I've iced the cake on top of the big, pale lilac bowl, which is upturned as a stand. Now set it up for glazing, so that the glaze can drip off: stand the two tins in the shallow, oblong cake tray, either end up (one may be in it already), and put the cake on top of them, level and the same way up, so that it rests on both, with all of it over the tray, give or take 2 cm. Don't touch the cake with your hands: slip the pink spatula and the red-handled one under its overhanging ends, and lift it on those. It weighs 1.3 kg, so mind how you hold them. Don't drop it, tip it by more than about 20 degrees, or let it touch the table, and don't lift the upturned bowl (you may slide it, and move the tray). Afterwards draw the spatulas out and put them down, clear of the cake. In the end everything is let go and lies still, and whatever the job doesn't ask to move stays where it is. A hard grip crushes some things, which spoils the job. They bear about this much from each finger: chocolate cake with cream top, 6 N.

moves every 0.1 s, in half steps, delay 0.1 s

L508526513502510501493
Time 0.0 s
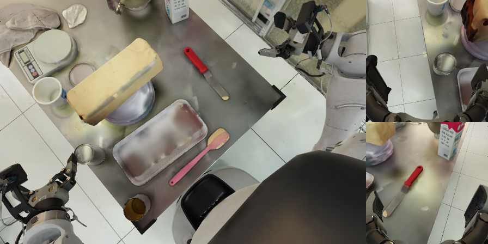C578 R554645352412525541542501591121e608669257 L412642255455557569584500555121e449654150

L517552525502520501493
L516556520499516497500e511498472
L516556523501516498493e508496474
L516556523502520501494
L517558518498518499500
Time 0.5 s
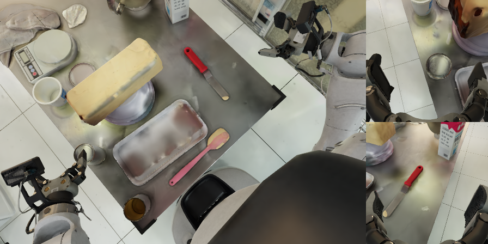C578 R554645352412525541542501591121e608669257 L415652261466555576591500541111e452655145

L508532510498508499500
L508526510501506498493
L508526513501510498493
L508530510498510499495
L506522509500506500500
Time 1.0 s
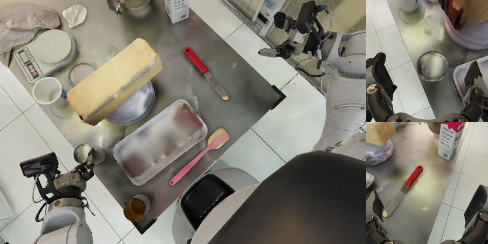C578 R554645352412525541542501591121e608669257 L418660265474555579595500532103e454655144

L505518508500504500500
L506516506500504500500
L504512505500504500500
L504514505501504498500
L506514506501504498500
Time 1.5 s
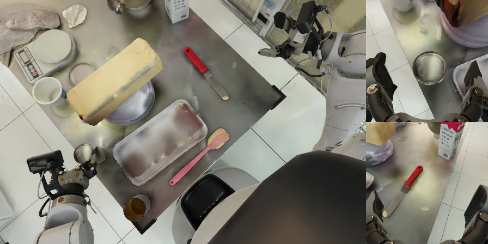C578 R554645352412525541542501591121e608669257 L419664267477554581596500528103e454655144

L504514505
L503508502
L502504501
hold
hold
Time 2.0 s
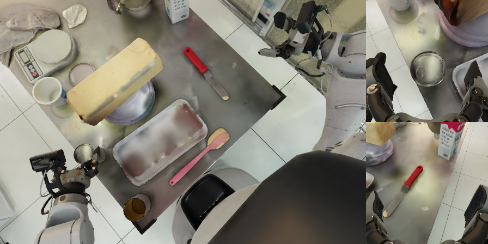C578 R554645352412525541542501591121e608669257 L419666267478554581596499526103e455656143

L499528502
L496556502
L499574497
L502570497
L504556498
L503542499
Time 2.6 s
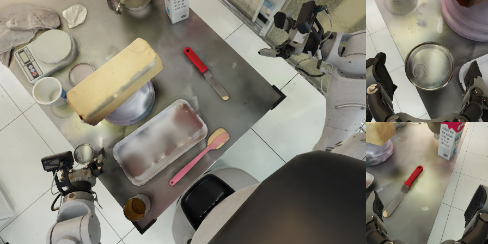C578 R554645352412525541542501591121e608669257 L419678268478554581596500526103e458657142

L502522501500502500460
L501510498500502500460
L501502498500500500460
L499502497498500499460
L498502499498500499460
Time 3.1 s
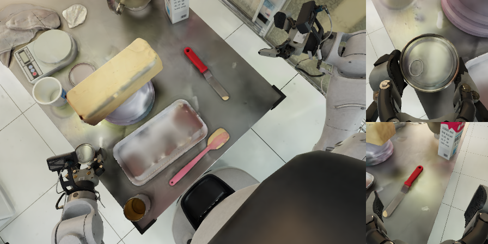C578 R554645352412525541542501591121e608669257 L419682268479554582597499526070e459657142

L500502500500500500460
L500502500500500500460
L511462498
L521420497500504500490
L543420511503512502490
